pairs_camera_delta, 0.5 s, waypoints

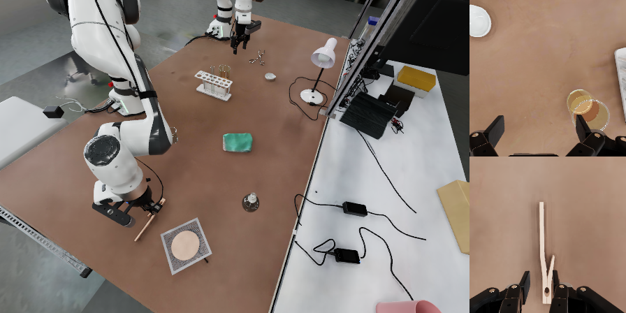R -303 189 692, -8 58 81, -90 -38 19, 32. L 29 -637 1181, -7 58 81, -63 60 -49, 89. Camera 760, 7 -58 -81

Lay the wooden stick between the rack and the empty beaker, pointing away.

R: position x=-16 y=+47 z=+11 rotation rx=+0.0 ry=+0.2 rz=+0.1 grip=+1 | L: position x=+0 y=+0 z=+0 grip=-1
